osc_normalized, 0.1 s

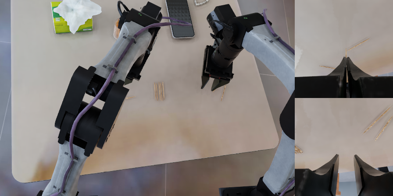R 340 -158 58, -5 -1 -100, -26 -97 2, 28. L 345 103 59, 2 -1 -100, -46 -89 -1, 1. Camera 0 203 859, 34 -19 -92, -7 -98 18

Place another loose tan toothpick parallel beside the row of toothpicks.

[-0.002, -0.068, -0.018, 0.000, -0.003, -0.027, 0.35, 0.014, -0.086, -0.012, -0.001, -0.002, 0.064, 1.00]
